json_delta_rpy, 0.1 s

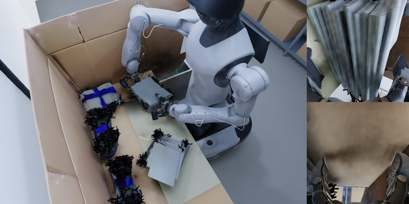R 321 -367 8, -11 -4 -99, 21 -98 2, 103. L 267 -98 57, 25 -82 -51, -1 -53 85, 121. Camera 597 528 1186, -23 -48 -85, -90 43 0

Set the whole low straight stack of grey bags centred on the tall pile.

{"right": {"position": {"x": -0.1, "y": 0.2, "z": -1.1}, "grip": 0.86}}
